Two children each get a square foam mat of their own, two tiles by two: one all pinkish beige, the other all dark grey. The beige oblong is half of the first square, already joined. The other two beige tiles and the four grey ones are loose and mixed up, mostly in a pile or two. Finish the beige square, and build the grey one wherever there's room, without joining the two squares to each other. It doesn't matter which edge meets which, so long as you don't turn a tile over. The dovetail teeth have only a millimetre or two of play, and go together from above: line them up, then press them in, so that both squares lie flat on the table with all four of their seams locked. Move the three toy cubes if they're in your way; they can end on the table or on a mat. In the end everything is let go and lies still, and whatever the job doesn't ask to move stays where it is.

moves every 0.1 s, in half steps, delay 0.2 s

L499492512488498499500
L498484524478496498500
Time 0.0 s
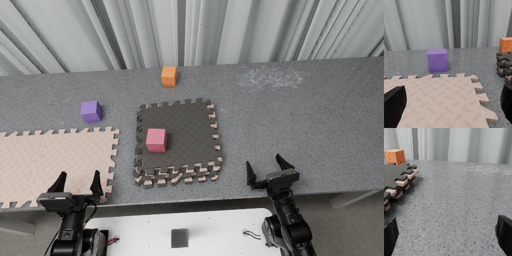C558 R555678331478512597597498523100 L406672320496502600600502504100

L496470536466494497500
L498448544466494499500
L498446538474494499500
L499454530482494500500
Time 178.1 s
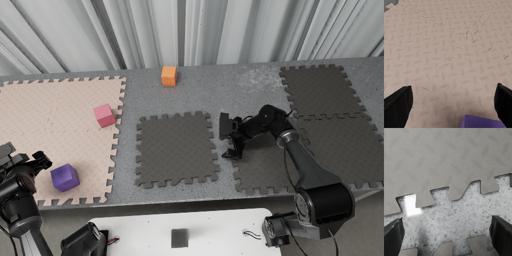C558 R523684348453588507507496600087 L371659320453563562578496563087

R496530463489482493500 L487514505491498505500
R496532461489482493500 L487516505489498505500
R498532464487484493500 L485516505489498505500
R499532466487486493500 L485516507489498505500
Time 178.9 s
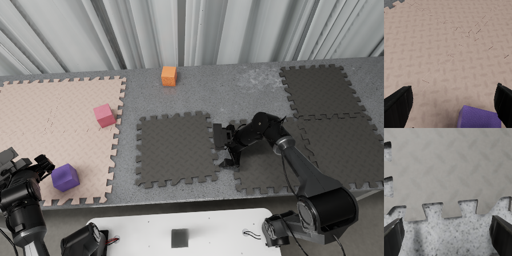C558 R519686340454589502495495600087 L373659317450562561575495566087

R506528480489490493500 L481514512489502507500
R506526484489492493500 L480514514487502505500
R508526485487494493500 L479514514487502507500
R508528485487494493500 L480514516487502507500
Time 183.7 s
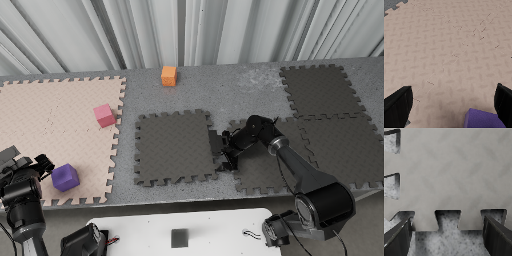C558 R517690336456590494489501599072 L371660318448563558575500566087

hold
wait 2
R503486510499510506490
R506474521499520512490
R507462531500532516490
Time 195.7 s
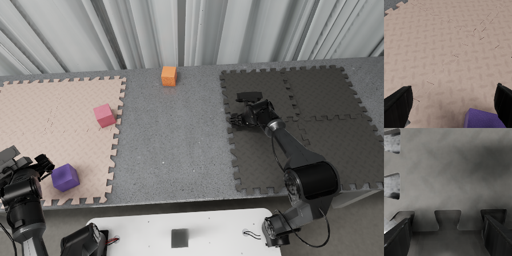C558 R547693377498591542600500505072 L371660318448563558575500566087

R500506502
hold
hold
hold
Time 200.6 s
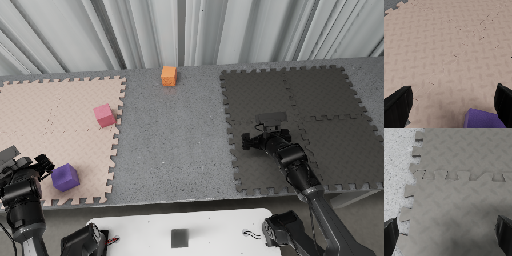C558 R553671351493572569599500511099 L371660318448563558575500566087

R492476523514498503500
R492480517510498503500
R495488512506498503500
R497492508
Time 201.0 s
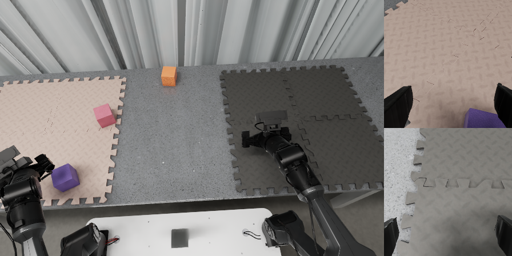C558 R552669353492568573599500511099 L371660318448563558575500566087

R498496504
hold
hold
hold
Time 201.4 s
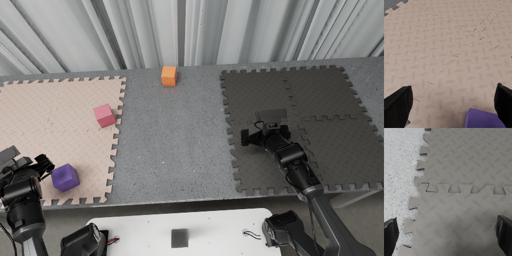C558 R552668354491567574599500512099 L371660318448563558575500566087

hold
hold
hold
hold
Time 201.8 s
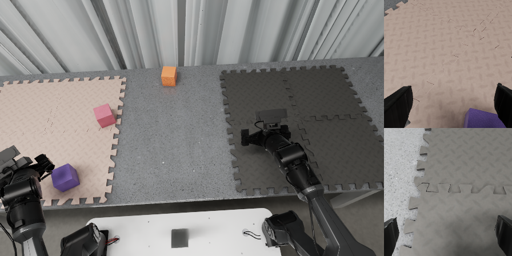C558 R552668354491567574599501512099 L371660318448563558575500566087

hold
hold
hold
hold
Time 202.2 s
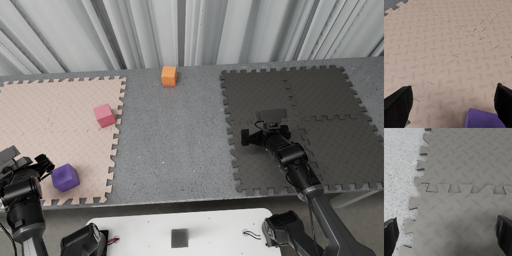C558 R552668354491567574599501512099 L371660318448563558575500566087

hold
hold
hold
hold
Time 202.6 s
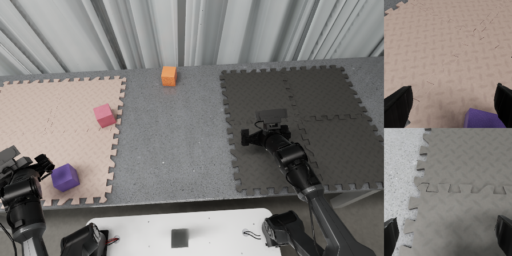C558 R552668354491567574599501512099 L371660318448563558575500566087

done
